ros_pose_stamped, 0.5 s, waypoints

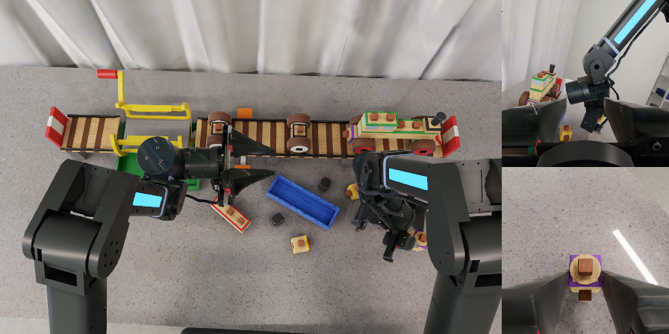R 260 -337 69, -34 -61 -71, -88 48 1, 31. L 376 -23 230, -1 -100 5, -96 2 26, 46. Camera 150 3 845, 33 1 -94, -1 -100 -1
right_pose: {position: {x: 0.2599, y: -0.3374, z: 0.0686}, orientation: {x: 0.475, y: -0.793, z: 0.189, w: 0.331}}
right_gripper: {position: 0.0309}
left_pose: {position: {x: 0.3757, y: -0.0234, z: 0.2298}, orientation: {x: 0.546, y: -0.421, z: 0.438, w: 0.578}}
left_gripper: {position: 0.0458}

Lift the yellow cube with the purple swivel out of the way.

right_pose: {position: {x: 0.2612, y: -0.3360, z: 0.0592}, orientation: {x: 0.464, y: -0.803, z: 0.186, w: 0.324}}
right_gripper: {position: 0.0000}
left_pose: {position: {x: 0.3756, y: -0.0234, z: 0.2300}, orientation: {x: 0.545, y: -0.421, z: 0.439, w: 0.577}}
left_gripper: {position: 0.0469}
